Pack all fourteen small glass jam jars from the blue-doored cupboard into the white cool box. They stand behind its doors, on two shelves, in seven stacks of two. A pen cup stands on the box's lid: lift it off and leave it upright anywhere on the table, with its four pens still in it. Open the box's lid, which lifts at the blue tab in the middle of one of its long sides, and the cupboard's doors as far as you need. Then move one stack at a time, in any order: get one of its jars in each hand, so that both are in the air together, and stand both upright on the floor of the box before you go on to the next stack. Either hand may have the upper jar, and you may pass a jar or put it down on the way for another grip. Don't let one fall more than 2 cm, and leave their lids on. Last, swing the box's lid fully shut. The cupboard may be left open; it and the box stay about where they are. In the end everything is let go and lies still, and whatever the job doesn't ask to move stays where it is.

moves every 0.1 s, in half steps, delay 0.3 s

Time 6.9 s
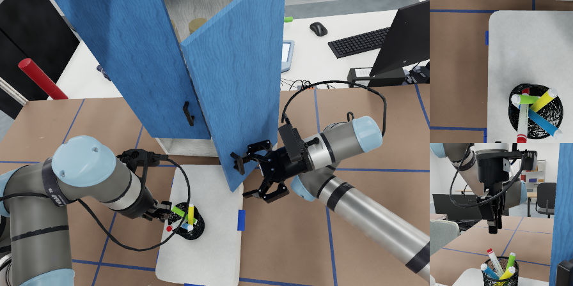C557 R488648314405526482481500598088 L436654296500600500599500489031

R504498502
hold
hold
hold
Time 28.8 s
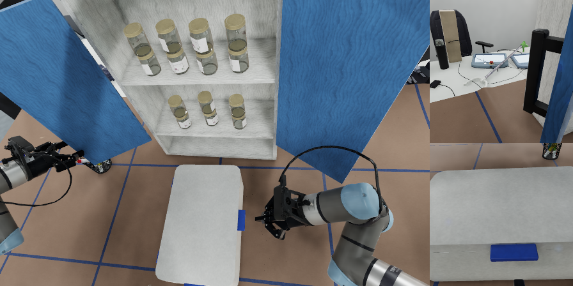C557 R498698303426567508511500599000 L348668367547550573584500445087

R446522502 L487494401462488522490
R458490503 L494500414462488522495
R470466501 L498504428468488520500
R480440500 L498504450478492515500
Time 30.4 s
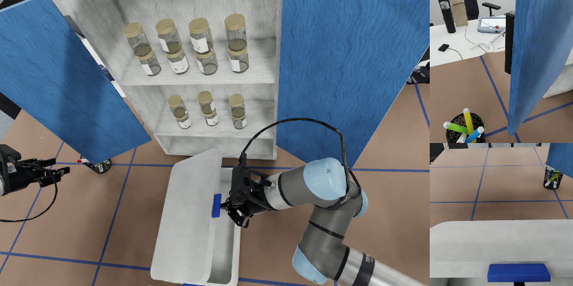C557 R473666305426567508510499599000 L344664348534570562587500451072

R292402516
R283430517
R277454520
R273484518
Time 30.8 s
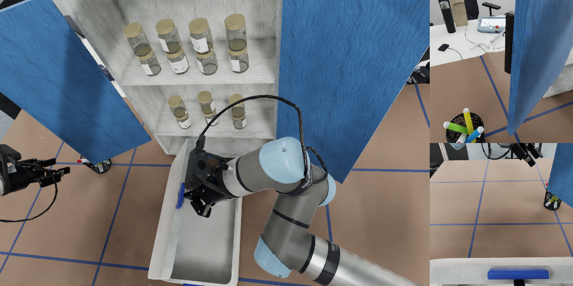C557 R453648307426567508510499599000 L344664348534571562587500451072

R271506518
R275538518497500494500
R279560518499500490500
R289590518498500486500
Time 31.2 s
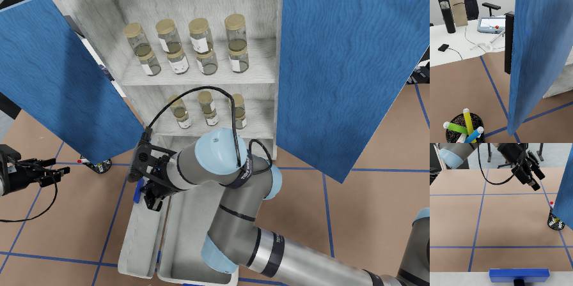C557 R427642310426567508510499599000 L344664348535570562587500451072

R299612517498500482500
R317636515497500478500
R330652512497500476500
R352672509497500474500
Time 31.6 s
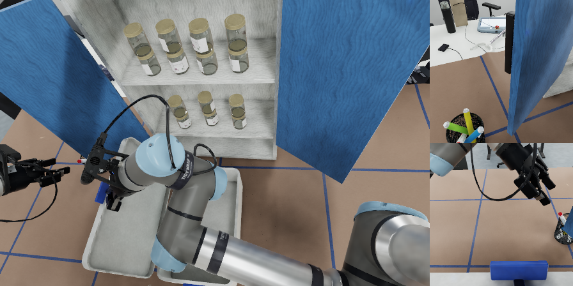C557 R400648313428569508510499599000 L344664348534570562587500451072

R370688507497500474500
R396698506497500474500
R418706503497498474500
R444690500497498476500
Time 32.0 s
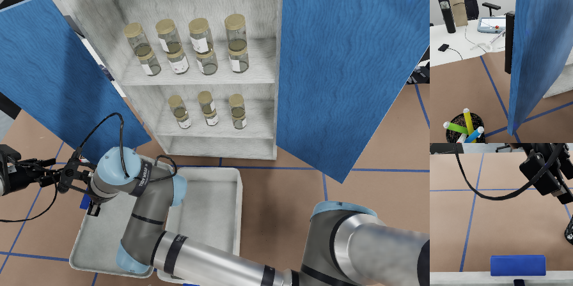C557 R380666315435576507510499599000 L344664348534570562587500451072

R464672498497498478500
R477634497498500484500
R487602495499500488500
R492564497499500492500
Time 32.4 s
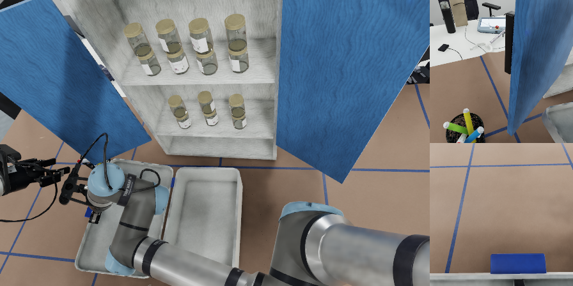C557 R369690316443582506510499599000 L344664348534570562587500451072

R494538497
R496518496
R496508496
R498504496
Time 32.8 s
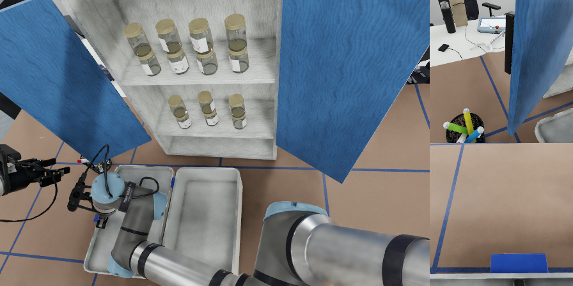C557 R367704316448585506510499599000 L344664348534570562587500451072

R498502496
R498500496
R498500496
hold
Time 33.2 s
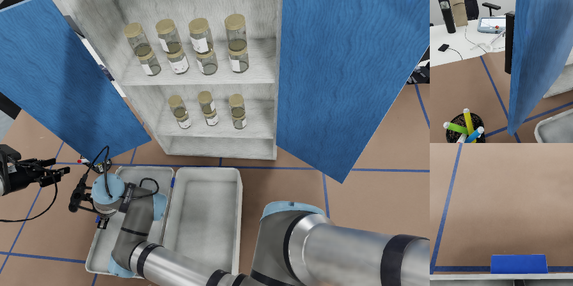C557 R367705316449586506510499599000 L344664348534570562587500451072

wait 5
R504488500
R510480499
R524460501500502502500
R541446503
R573432518504512504540
R596418533507522505540
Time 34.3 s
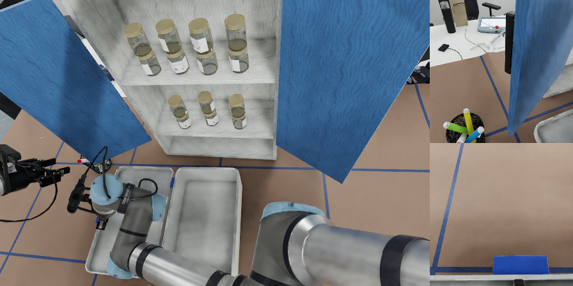C557 R367704315449586506510499600000 L344664348534570562587500451072

R627402550511534509540
R650390563514544513540
R670378573516552516540
R682372580518556518540
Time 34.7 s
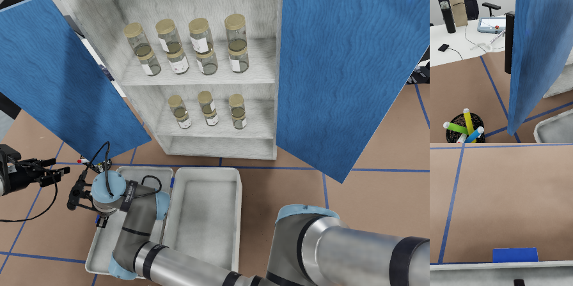C557 R373696316448585508514498599007 L344664348534570562587500451072

R689366583520558518532
R693364584520560518531
R695362584520560518521
R697362584520560518507
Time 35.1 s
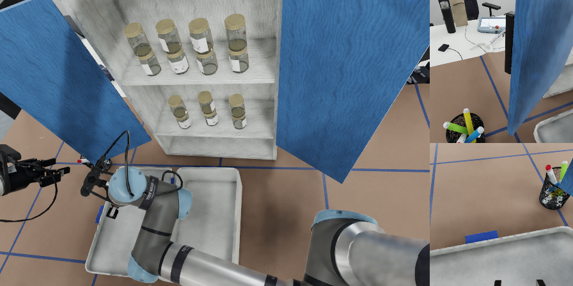C557 R391682324446580524533494594046 L344664348534570562587500451072

R697362584520560520500
R697360584520560520500
R697360584520560520500
R697360584520560520500
